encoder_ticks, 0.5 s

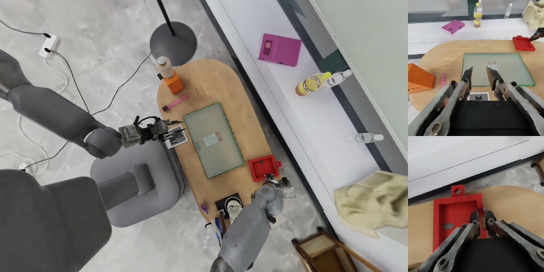R joints -12 73 -36 32 83 -29 24, 693 -246 42, 46 -7 -88, -13 -99 1, 14. L joints 76 -41 19 -123 -43 6 -53, 353 170 207, 81 -3 -59, -4 -100 0, 32. Camera 411 54 841, 2 6 -100, 93 -37 0
1912,2875,1637,2412,2992,1716,2320,14,2909,1578,2263,651,1560,2119,1443,32

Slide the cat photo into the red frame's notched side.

1892,2800,1629,2647,3099,1714,2494,0,2833,1504,2266,696,1545,2204,1469,32
